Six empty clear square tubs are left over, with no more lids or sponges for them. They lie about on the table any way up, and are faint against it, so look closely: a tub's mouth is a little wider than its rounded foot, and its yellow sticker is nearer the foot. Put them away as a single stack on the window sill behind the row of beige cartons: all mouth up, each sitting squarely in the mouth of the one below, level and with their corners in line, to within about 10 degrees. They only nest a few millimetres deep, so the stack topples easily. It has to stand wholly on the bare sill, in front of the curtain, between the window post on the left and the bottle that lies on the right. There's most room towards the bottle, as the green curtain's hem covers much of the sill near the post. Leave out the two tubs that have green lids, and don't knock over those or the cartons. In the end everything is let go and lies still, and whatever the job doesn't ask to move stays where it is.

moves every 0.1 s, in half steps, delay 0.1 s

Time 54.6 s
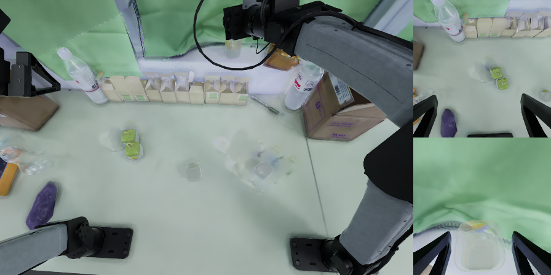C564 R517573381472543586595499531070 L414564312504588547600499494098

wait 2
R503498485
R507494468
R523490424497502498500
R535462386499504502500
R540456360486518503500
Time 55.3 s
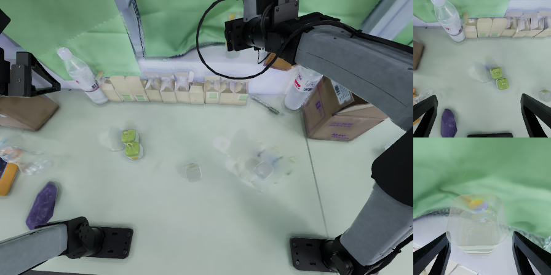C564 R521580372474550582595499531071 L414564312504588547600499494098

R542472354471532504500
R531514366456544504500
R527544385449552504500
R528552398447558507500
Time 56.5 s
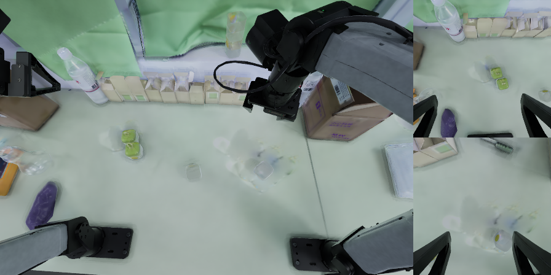C564 R535602317502599513592503462071 L414564312504588547600499494098

R511568384440556541500
R505550390446552543500
R498540400452550542500
R491524424465538534500
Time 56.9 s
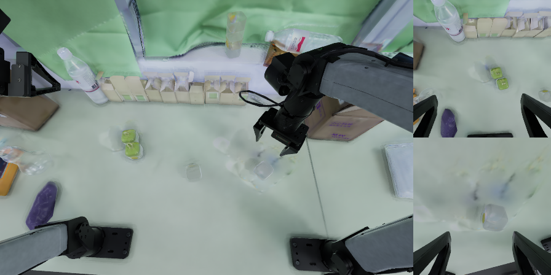C564 R540616300486597480577498436071 L414564312504588547600499494098

R490512444475526526500
R489498470490514518500
R492490483498508511500
R495488489503504507500
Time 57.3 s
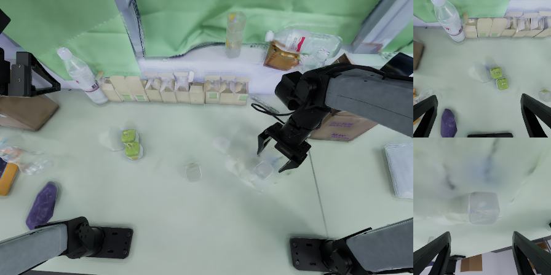C564 R540620292472591469568496426071 L414564312504588547600499494098

R497490491504504505500
R498492492
R500492490
R499492494
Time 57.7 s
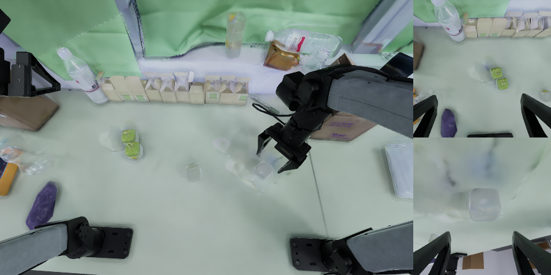C564 R540619291470591470567498426071 L414564312504588547600499494098

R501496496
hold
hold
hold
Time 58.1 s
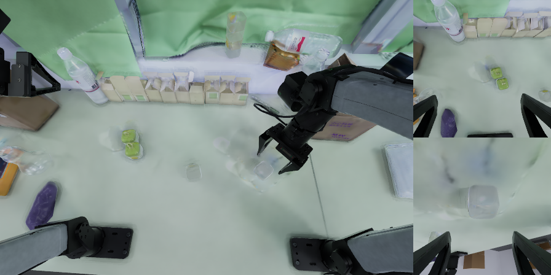C564 R540619291469591471566499425071 L414564312504588547600499494098

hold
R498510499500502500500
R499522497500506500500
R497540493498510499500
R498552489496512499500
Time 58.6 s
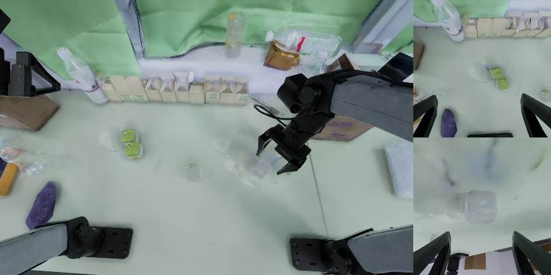C564 R539621291468591473565500424071 L414564312504588547600499494098

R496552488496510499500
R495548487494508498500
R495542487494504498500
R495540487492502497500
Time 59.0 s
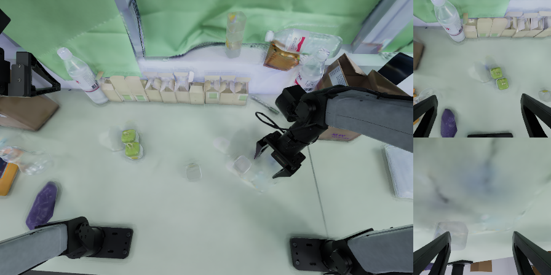C564 R539628291466591477561502420071 L414564312504588547600499494098

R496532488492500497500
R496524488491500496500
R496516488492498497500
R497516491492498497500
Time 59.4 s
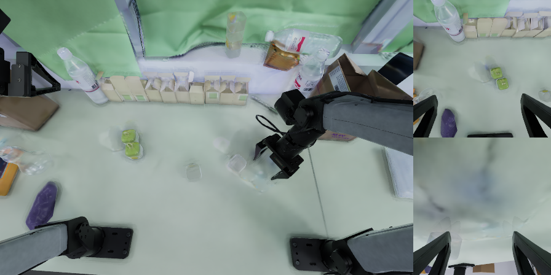C564 R539631290466591477559502419071 L414564312504588547600499494098

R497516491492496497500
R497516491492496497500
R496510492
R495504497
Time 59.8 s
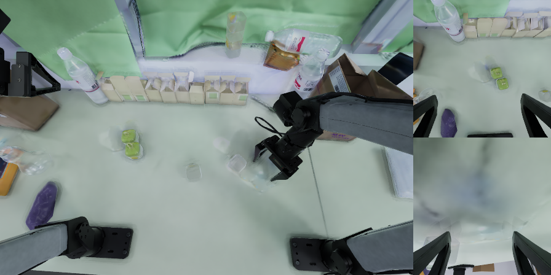C564 R539633289467591474559499419071 L414564312504588547600499494098

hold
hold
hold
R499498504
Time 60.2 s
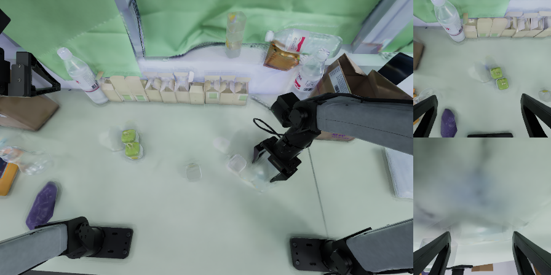C564 R539633289467591473560498420071 L414564312504588547600499494098

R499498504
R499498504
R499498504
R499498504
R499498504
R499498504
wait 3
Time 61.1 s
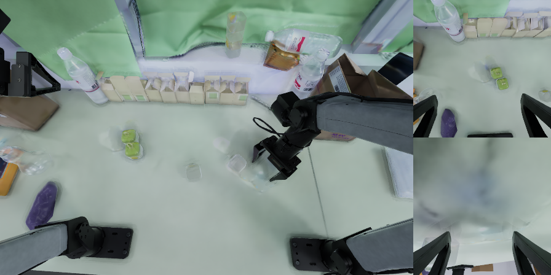C564 R538633289467591474560499420071 L414564312504588547600499494098

hold
R503486502
R505472503
R481450514499494504500
R456432526500490507500
R422434536499482512500
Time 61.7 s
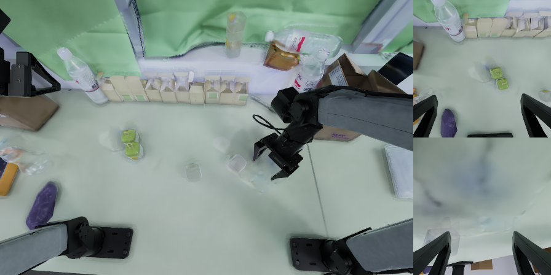C564 R536626291468590472562497421071 L414564312504588547600499494098

R400450533494478513500
R415472522492482512500
R438482513493488510500
R472488502494496508500
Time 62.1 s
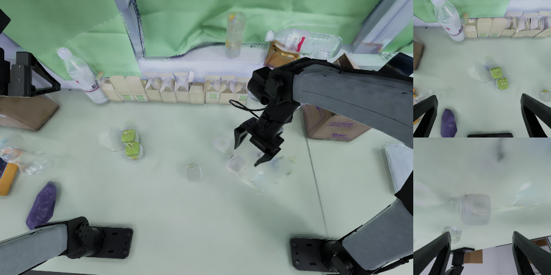C564 R523620297467588467570499428071 L414564312504588547600499494098

R486494500497498505500
R495496494
R496498495
R496498495
